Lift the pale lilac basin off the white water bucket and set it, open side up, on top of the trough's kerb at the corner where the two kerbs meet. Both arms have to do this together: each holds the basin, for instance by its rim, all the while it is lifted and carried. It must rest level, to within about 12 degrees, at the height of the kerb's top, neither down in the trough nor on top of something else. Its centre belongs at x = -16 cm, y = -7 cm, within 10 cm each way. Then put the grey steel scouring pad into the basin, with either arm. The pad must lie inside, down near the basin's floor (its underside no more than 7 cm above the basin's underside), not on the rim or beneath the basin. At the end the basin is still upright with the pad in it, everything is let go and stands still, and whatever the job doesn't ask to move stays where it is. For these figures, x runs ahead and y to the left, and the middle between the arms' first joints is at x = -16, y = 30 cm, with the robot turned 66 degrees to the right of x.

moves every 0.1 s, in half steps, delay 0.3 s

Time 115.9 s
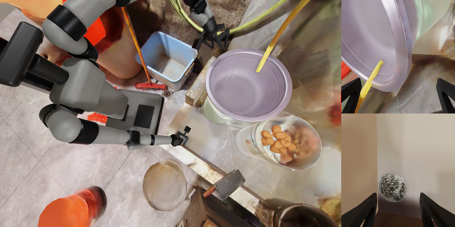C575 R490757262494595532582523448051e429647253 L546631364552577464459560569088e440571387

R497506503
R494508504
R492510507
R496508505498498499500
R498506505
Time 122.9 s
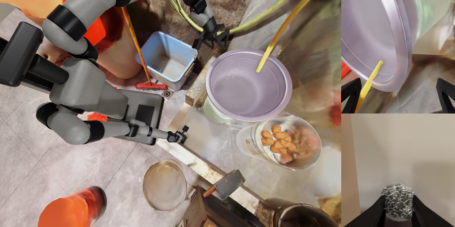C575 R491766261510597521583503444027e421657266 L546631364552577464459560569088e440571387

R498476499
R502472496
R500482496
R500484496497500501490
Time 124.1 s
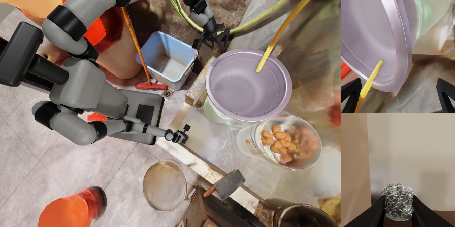C575 R494749261510597522583504445027e408665273 L546631364552577464459560569088e440571387

R502470492e484506491
R501472489
R502470490
R499472493
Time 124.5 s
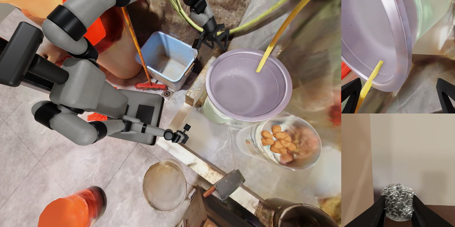C575 R494745261509597522583504445027e406666273 L546631364552577464459560569088e440571387

R499484493
R500484491
R498478490
R501470489
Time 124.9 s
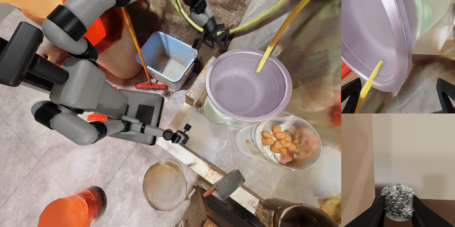C575 R494739261510597522583504445028e404666273 L546631364552577464459560569088e440571387

R501470489
R498472490
R500472491e490504484
R499482493e490502482
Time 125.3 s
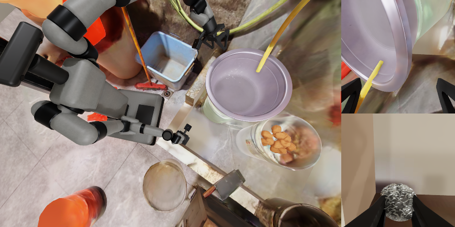C575 R495735260510597522583504445027e404666273 L546631364552577464459560569088e440571387

R498482490496502500500
R502472486
R504466491
R500470487496500500500
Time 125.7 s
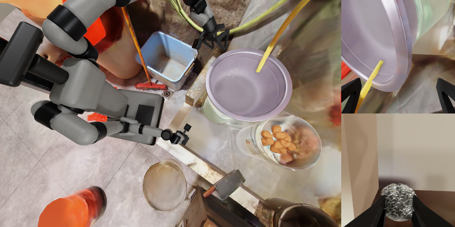C575 R493731259509597522583505444027e402667271 L546631364552577464459560569088e440571387

R500470487e495500478
R501470487495502502500e496500474
R501480487
R504476486494500499500
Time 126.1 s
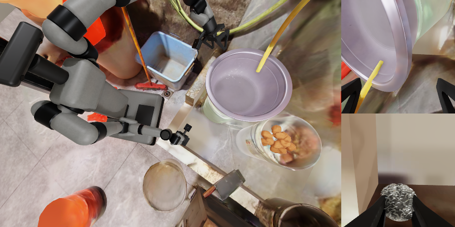C575 R494725258509597520583504444027e401667270 L546631364552577464459560569088e440571387

R500472485494500499500
R499468484493500501500
R499470482493502501500
R501468483493502501500e501496470
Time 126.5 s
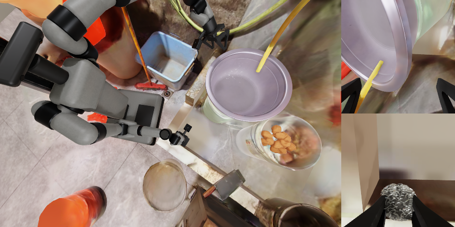C575 R493721257508598518583504444027e400667267 L546631364552577464459560569088e440571387

R501468483493502501500e499490429
R502478486
R498480475494500499500
R496476476494500499500
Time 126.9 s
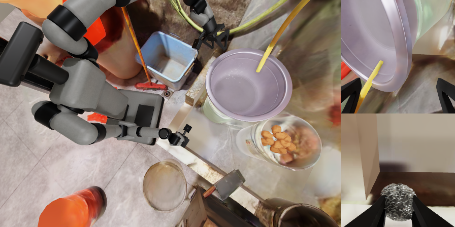C575 R492716255506599515582503443027e400667265 L546631364552577464459560569088e440571387

R495472472493500501500
R498468471494500499500e508464420
R499468469492500498500
R498470471492500498500
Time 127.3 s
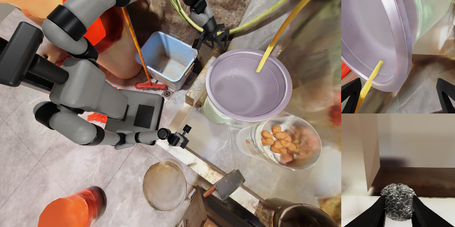C575 R491712253505599513582503443027e400664250 L546631364552577464459560569088e440571387

R499482484e506476463
R502490492e505486480
R503494493
R504496495
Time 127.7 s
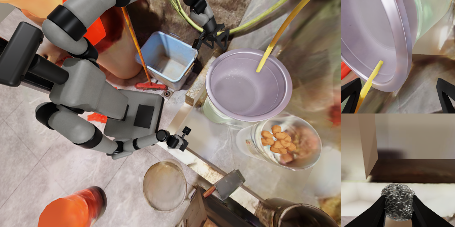C575 R490708249505599510582502443027e401659238 L546631364552577464459560569088e440571387

R504496495
R504496495
R503496497
R503496497
hold
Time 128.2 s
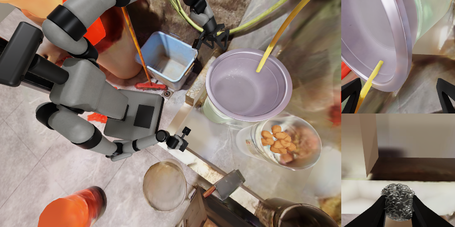C575 R490707248504599510583502444027e401657236 L546631364552577464459560569088e440571387

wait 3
Re502498496
R502500495497494501500e504490486
R502500490495486502500e506480472
R503502479492478503500e508468459
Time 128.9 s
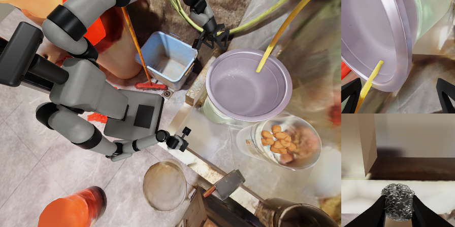C575 R490707248505599509582501443027e401657236 L546631364552577464459560569088e440571387

R497504468489474504500e509456447
R490504454488474508500e509442438
R485502441488474508500e508430433
R482496424488476508500e505420432
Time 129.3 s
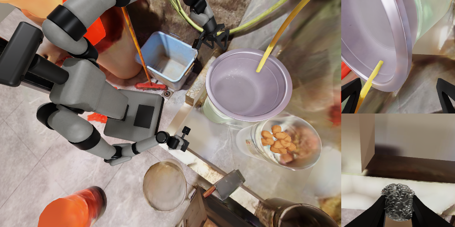C575 R491706246504600507588499453027e402652230 L546631364552577464459560569088e440571387

R475492410487478509500e500408432
R469484400489484510500e496398437
R463474388491490509500e489392442
R458462380495496506500e481388450
